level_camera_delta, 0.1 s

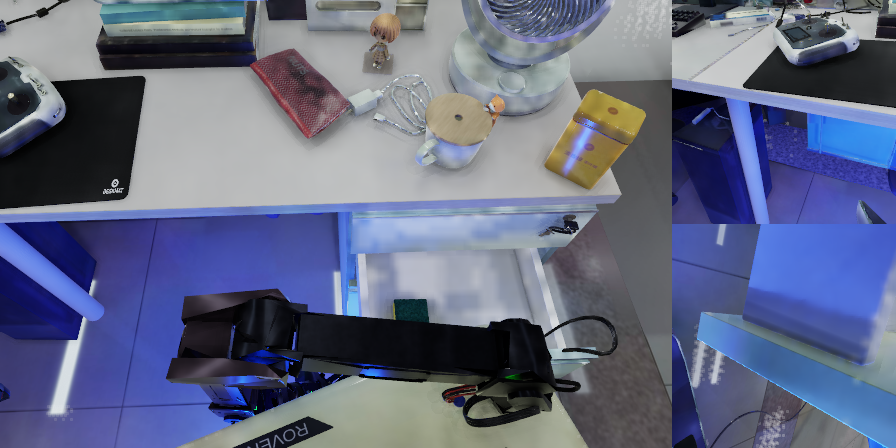R 28 864 169, 70 66 25, 61 -75 26, 86. L -434 489 123, -40 21 89, 91 6 40, 87. Camera 597, 0 86 51, 100 0 0

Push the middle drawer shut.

R497498551504473498501 L500500500
